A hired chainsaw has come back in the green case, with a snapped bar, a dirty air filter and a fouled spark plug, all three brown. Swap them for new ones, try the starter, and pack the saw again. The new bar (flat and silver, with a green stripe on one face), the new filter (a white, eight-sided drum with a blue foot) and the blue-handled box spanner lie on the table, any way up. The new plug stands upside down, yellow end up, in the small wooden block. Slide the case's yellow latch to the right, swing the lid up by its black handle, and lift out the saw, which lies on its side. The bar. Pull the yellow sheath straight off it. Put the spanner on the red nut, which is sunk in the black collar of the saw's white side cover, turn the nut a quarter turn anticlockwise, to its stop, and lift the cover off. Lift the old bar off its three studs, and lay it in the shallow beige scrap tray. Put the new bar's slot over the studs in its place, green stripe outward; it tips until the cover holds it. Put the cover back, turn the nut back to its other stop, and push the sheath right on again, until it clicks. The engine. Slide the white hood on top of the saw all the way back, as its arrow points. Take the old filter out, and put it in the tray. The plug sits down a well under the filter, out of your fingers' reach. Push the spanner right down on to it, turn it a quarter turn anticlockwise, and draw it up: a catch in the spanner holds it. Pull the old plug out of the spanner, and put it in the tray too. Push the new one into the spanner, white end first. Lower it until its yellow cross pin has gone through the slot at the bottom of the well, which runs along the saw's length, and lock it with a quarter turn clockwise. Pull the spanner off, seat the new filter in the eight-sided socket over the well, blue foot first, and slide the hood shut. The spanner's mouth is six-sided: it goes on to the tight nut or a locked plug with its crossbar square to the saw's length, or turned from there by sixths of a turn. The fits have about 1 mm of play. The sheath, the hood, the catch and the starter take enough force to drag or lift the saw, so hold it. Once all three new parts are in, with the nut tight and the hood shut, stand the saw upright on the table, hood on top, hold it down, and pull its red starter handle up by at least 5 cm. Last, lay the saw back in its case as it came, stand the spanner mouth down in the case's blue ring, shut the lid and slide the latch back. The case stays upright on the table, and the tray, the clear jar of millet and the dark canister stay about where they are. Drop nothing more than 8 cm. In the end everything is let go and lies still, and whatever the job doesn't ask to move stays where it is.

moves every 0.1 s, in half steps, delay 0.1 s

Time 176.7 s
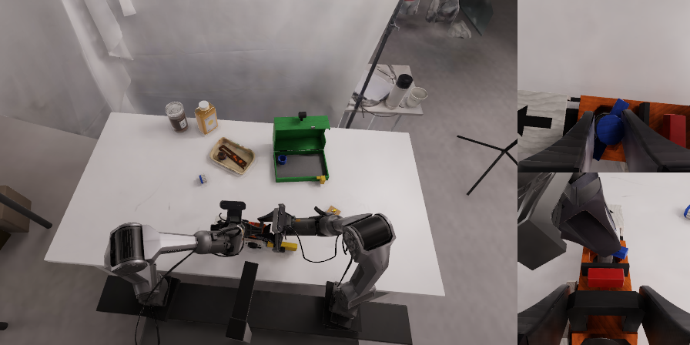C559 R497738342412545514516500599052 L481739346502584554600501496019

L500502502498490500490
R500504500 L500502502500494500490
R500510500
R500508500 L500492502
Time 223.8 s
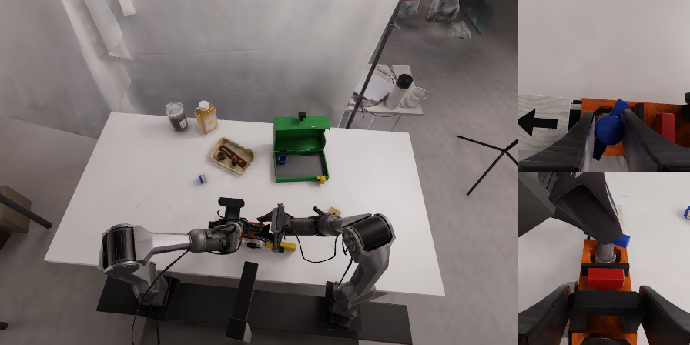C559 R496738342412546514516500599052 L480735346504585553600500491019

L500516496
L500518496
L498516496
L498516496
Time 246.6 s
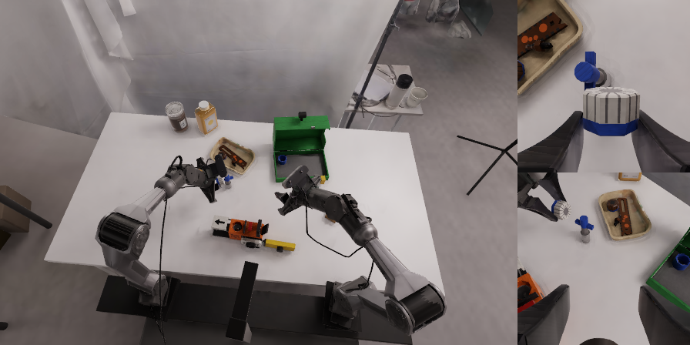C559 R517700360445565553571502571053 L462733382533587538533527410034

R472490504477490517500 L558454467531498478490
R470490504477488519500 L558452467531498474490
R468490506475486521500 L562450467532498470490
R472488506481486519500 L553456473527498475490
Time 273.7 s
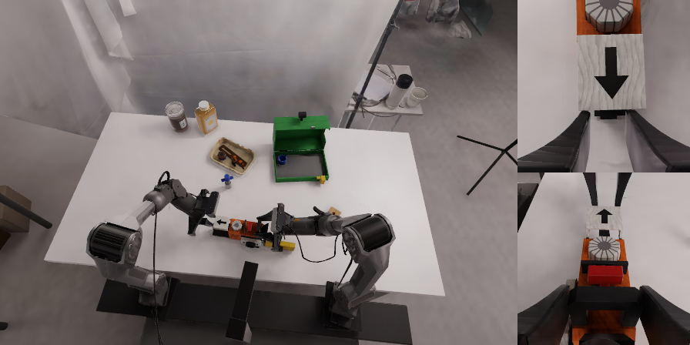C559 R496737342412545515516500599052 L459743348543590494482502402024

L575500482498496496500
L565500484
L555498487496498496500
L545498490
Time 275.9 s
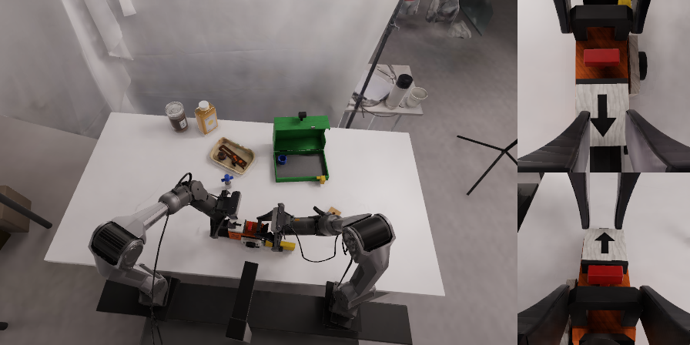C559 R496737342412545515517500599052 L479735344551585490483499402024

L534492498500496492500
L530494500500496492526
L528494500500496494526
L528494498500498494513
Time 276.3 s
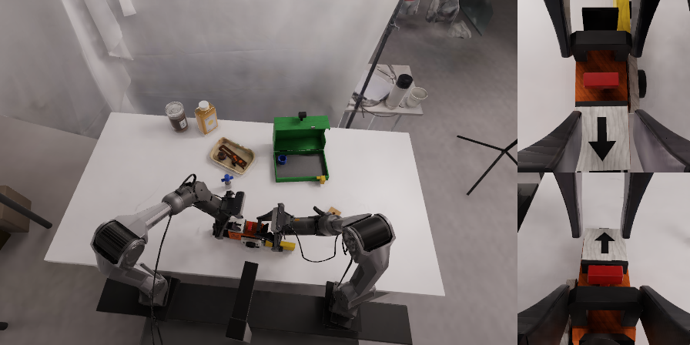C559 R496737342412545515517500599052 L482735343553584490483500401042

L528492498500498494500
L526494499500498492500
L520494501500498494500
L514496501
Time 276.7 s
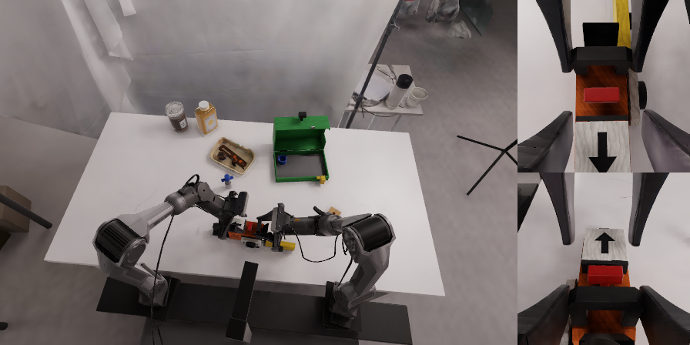C559 R496737342412545515517500599052 L486734343555583490484499401049

L510496501
L510496501
L510496501
L510496501
L508498502
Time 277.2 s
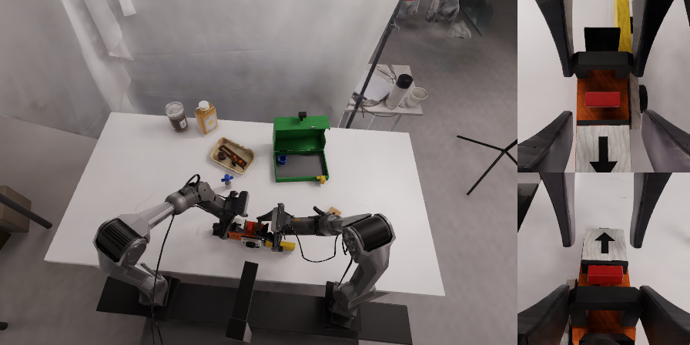C559 R496737342412545515517500599052 L486734343556582490483500401049

L504498500
hold
hold
hold
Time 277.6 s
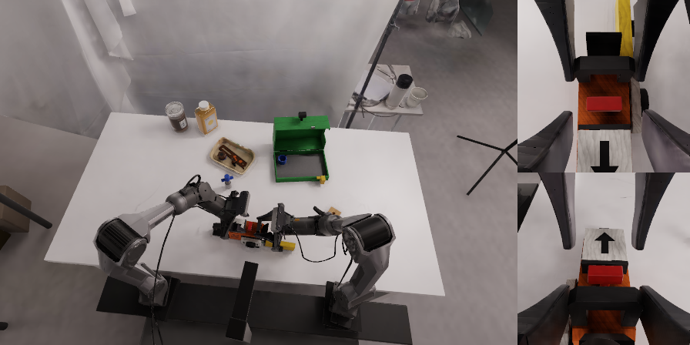C559 R496737342412545515517500599052 L487734343556582491484500401049

L510516499
L522532499
L526542499500498500500
L524544497
L512532495
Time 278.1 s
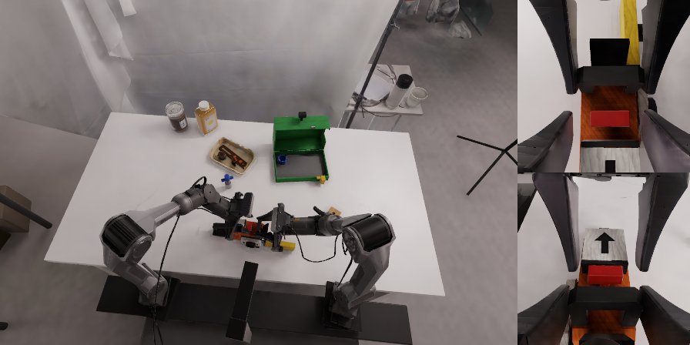C559 R496737342412545515517500599052 L491738344557582492485501401049

L502520494
L496512492
L496508492
L494510492
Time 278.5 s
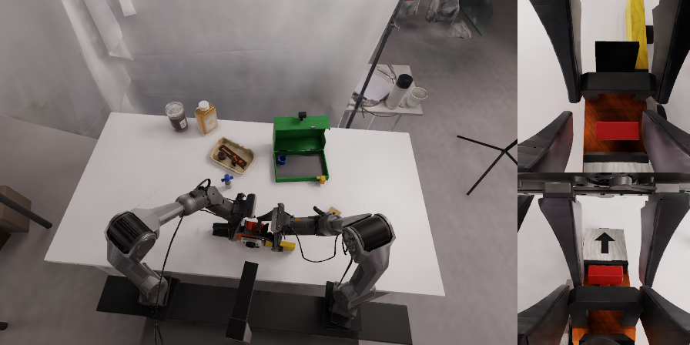C559 R496737342412545515517500599052 L492740344558581493485502401049

L496508494
L496506496498500502460
L498502498498500502460
L500500498500500500466
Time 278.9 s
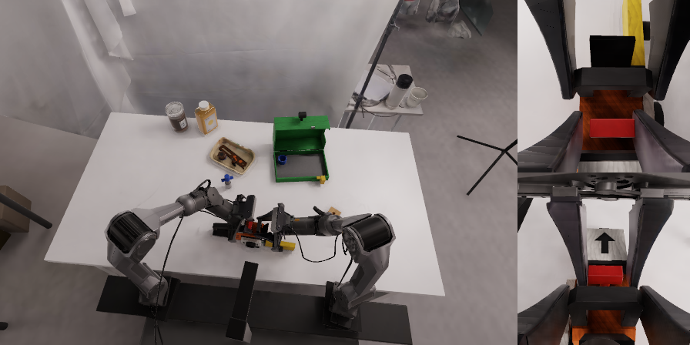C559 R496737342412545515517500599052 L492741343557582492485500401030

L500500502500500500471
L500500502500500500471
L500500500500500500471
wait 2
R500508500
R500516500
R500516500
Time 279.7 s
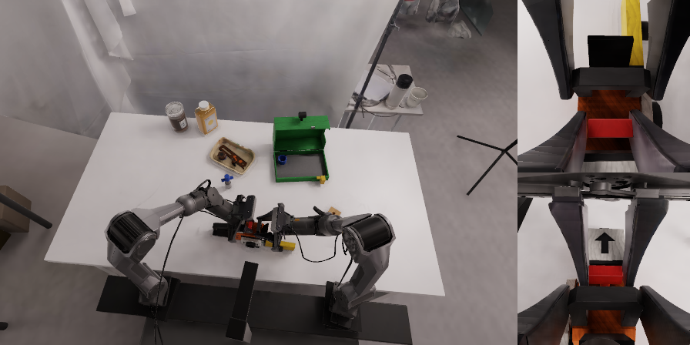C559 R496737342412545515517500599052 L492741343557582492485500401030

R500514500
R500514500 L500476502
R500514500 L500456502
R500514500 L500456500
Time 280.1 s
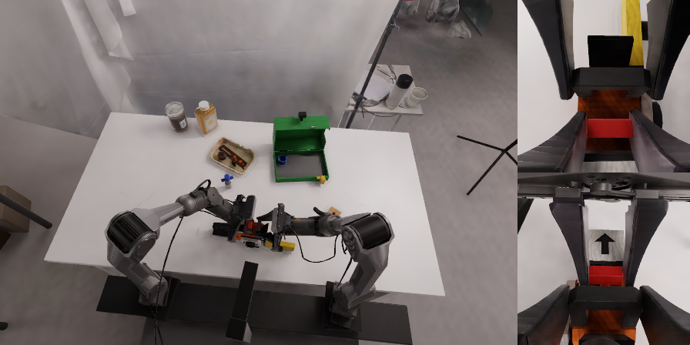C559 R496737342411543515517500599052 L491741343556583491484500401030

R504516500 L502444502
R506514502 L504436504
R506514502 L504432504
R506512502 L506436502
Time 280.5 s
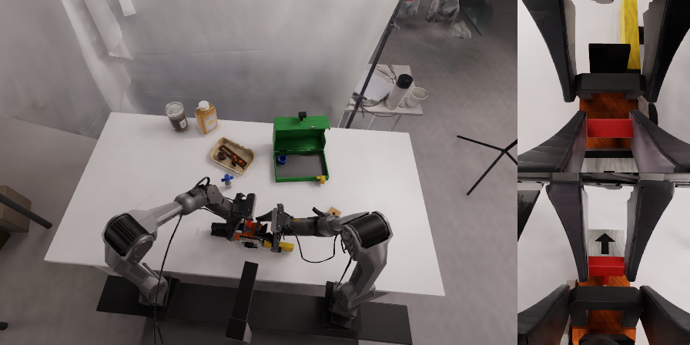C559 R495737342411542515517501599052 L491737343554583490484499401030

R504510502 L506444502
R504510502 L506448502502498494490
R504510502 L506448502502498494490
R504510502 L506446502502498494490
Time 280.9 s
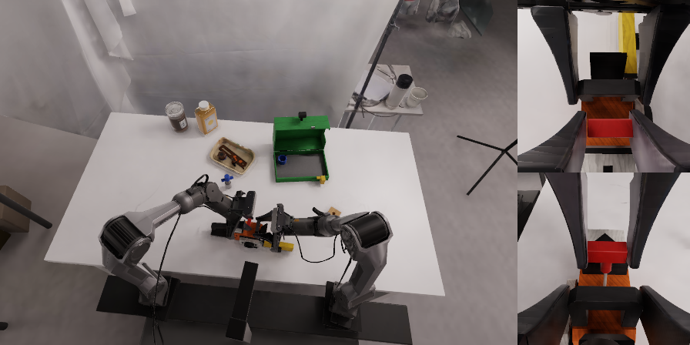C559 R495737342411542515517501599052 L491733343554584490484499401030

R504510502 L506446502502498494490
R506510502 L506446500502500494490
R506510502 L506450500502498494490
R504510500 L506456500502498494490
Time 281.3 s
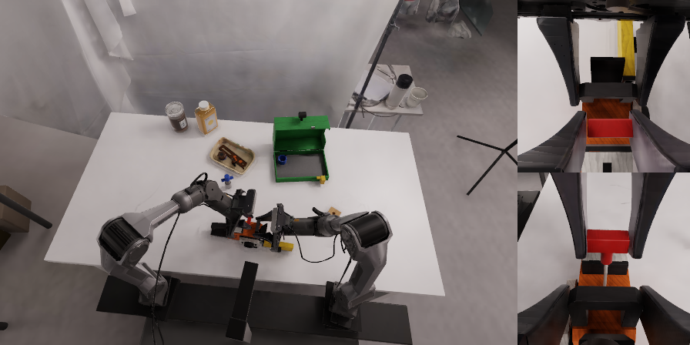C559 R495737342411542515517501599052 L491730343554584490484499401030

R504510500 L506460502502498494490
R504510500 L506460502502498494490
R504508500 L506460502502498492490
R504510500 L506462502502498492490
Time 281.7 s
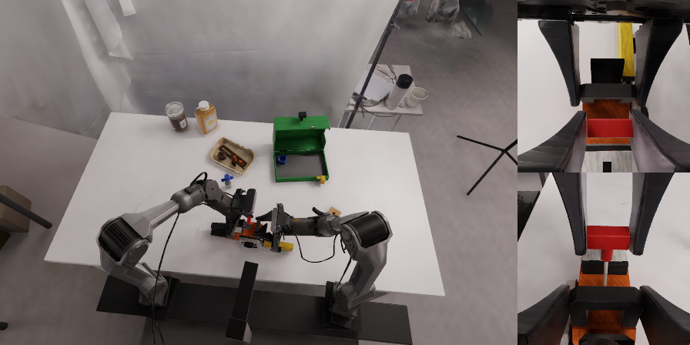C559 R495737342411542515517501599052 L491730343554584490484499401030

R504510500 L506468502502500494490
R506508502 L506474502502500494490
R506508502 L506482502
R504508500 L504488502
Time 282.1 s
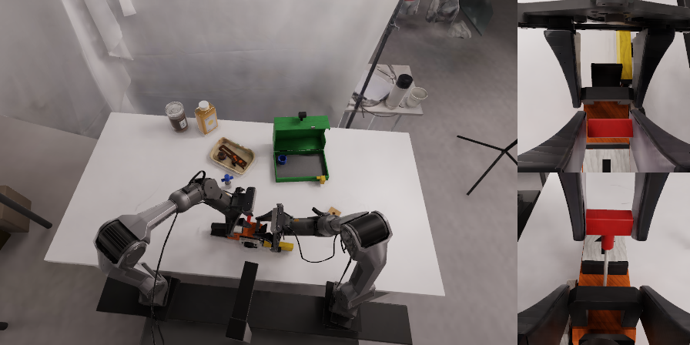C559 R495737342411542515516501599052 L491727343554583491485499401030

R504510500 L504492502
R504510500 L504494502
R504508500 L504496502
R504508500 L504496502
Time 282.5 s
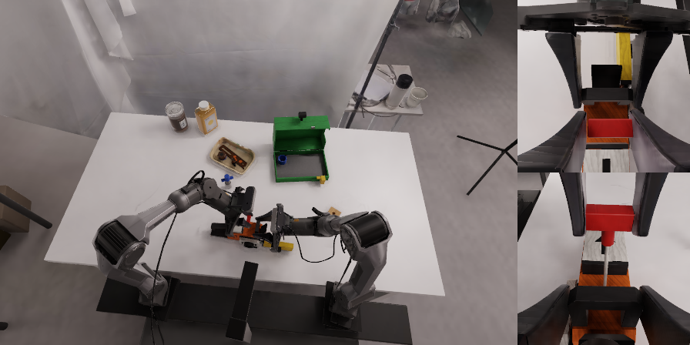C559 R495737342411542514516500599052 L491726343555583491485499401030

R506508500 L504498502
R506510500 L504498502
R504510500 L504498502
R504508500 L504498502
R504508500 L504498502
R506510500
R506510500 L500526502
R504508500 L498552502500500502490
R504508500 L494576500
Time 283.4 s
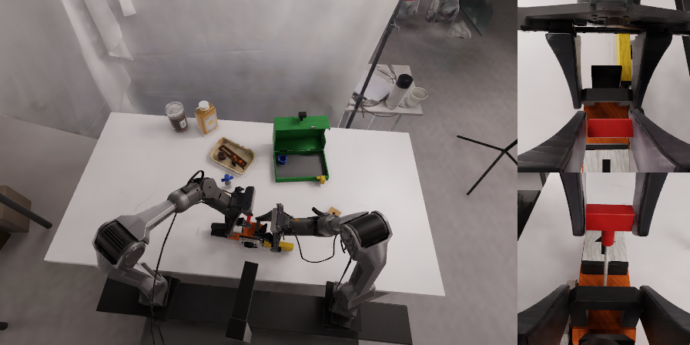C559 R495737342411542515516500599052 L491727343556583491485499401030

R504508500 L492588500498500506490
R506510500 L492576500498500506490
R504508500 L492562500
R504508500 L492544498
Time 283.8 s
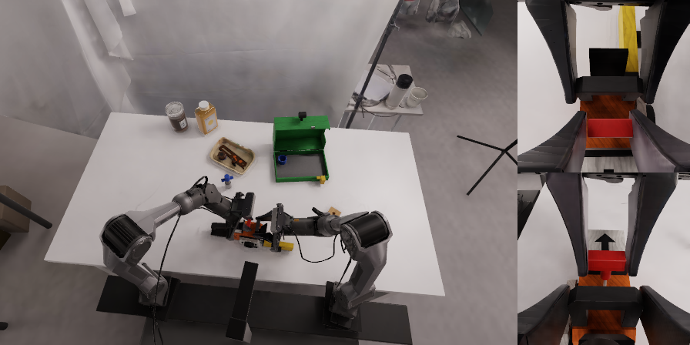C559 R495737342411542515516500599052 L491738343556582491484499401030

R504508498 L492532498
R504508500 L492524496
R504508500 L492522496
R504508500 L492520496
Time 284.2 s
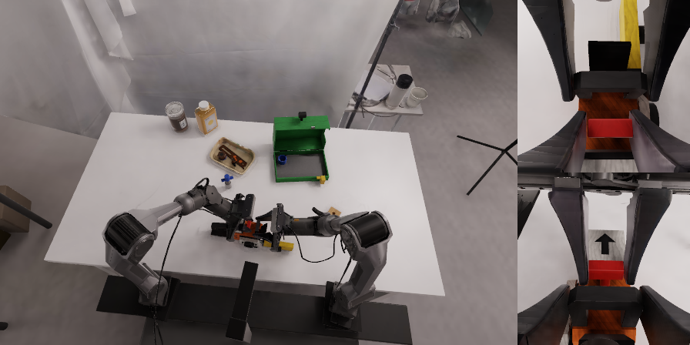C559 R495737342411542515516500599052 L491739343556582491484499401030

R504508500 L492520496498500506490
R504508500 L492518496498500506521
R504508500 L494516498498502504521
R506508500 L494514496498502504517
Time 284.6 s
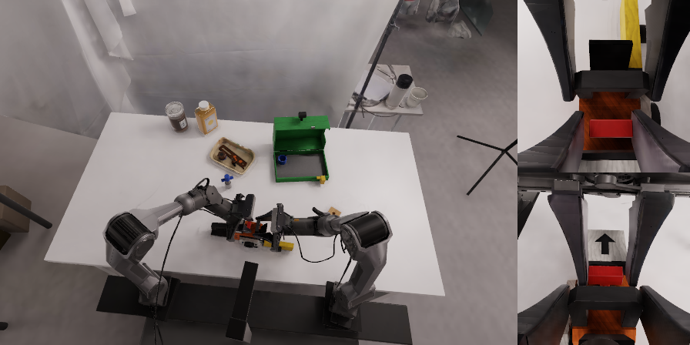C559 R495737342411542515516500599052 L492739344557582492486500401047

R504508500 L489516491498504506500
R504508500 L487518491498504506500
R504508500 L489516491498504506500
R504508500 L489516491498504506500
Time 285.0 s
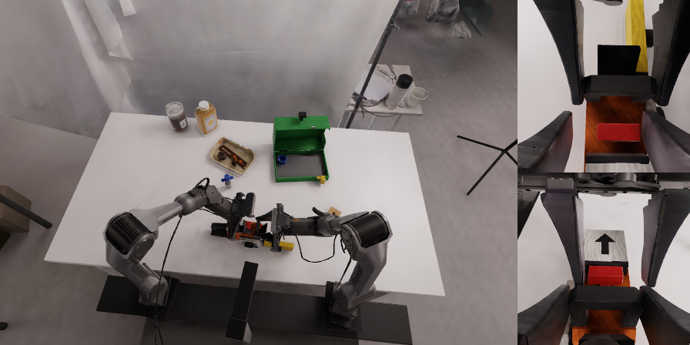C559 R495737342411542515516500599052 L492739344557582492486501401050

R504508500 L480498493498502504500
R506508500 L474478497
R506508502 L472466500
R504508500 L474462501
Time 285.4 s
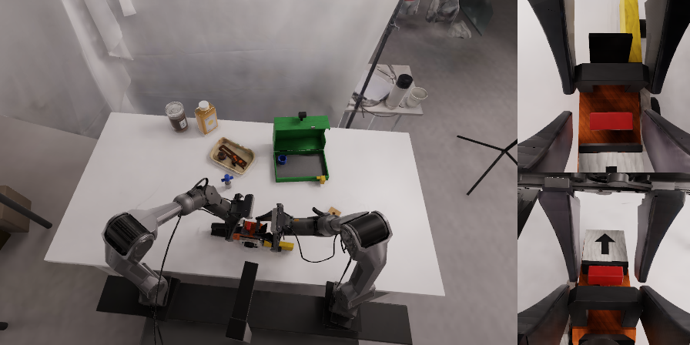C559 R495737342411542515516500599052 L488738343555583491484500401050

R504508500498500498519 L465462512500490498500
R504508500498500498519 L453462523500480494500
R504508500498502498515 L438462531500470492500
R494478498501500510500 L425466528498464492500
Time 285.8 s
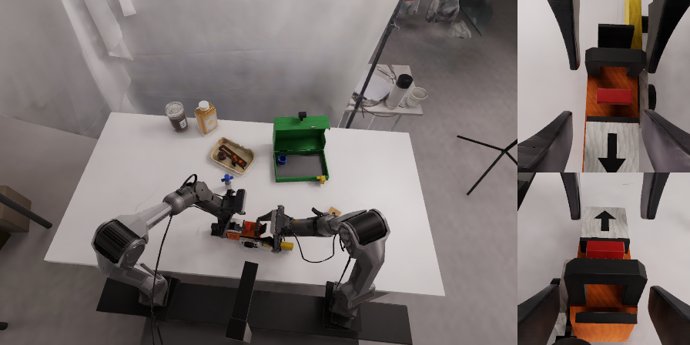C559 R497743342414549514516499599069 L483734346556583495490500400050

R490468501501500512500 L437470521498468492500
R490470503501500512500 L437468517499466490505
R492476502503502510500 L433466516499462488505
R494482502502502506500 L447472511499468488500
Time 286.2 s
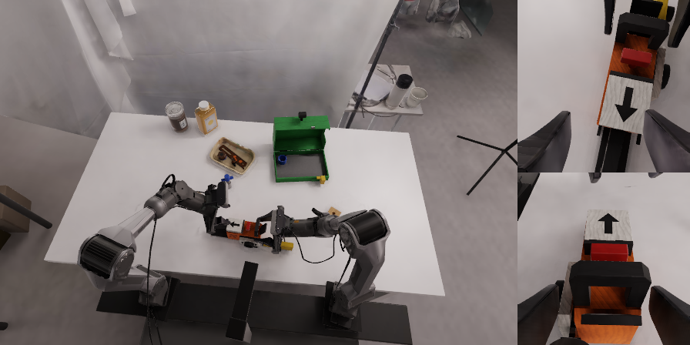C559 R496741342413547513515500599070 L471730350558581506509501400053

R498490504 L442472507499464488500
L434472506499460486500
L450478505499468488500
R520488499 L450478501501468488500
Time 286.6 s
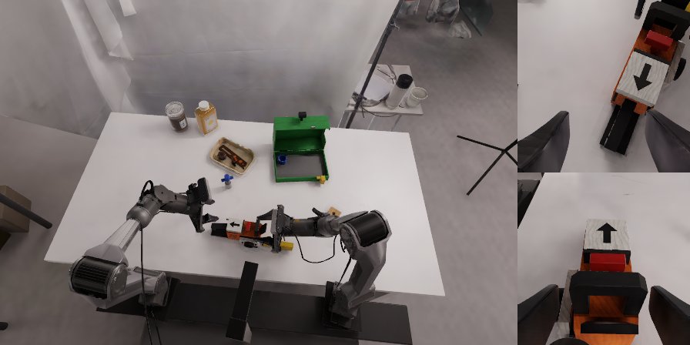C559 R496740342412545514516499599070 L459726352559578521532501405054

R540474496 L442478499503462488500
R536452492500506496500 L434478496503456486500
R517438485500510492500 L436480494505454486500
R503448486497524486500 L454484493503464488500
